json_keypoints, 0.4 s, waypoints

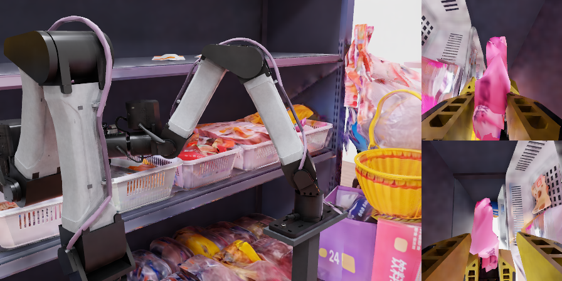R 405 112 162, 59 81 -5, -2 -5 -100, 57. L 373 160 169, 73 -68 -3, 2 -2 100, 34. Camera -482 489 412, 71 -66 -25, -68 -73 0
{"right": {"points": [334.3, 15.1, 168.0, 405.4, 114.0, 200.3, 403.6, 110.2, 123.0]}, "left": {"points": [284.6, 241.1, 172.0, 373.2, 159.1, 195.4, 371.9, 160.0, 141.8]}}

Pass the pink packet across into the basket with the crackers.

{"right": {"points": [267.5, -65.9, 191.6, 333.5, 37.6, 220.8, 351.2, 17.6, 147.5]}, "left": {"points": [281.9, 251.3, 176.6, 380.6, 179.2, 186.1, 388.7, 201.9, 142.0]}}
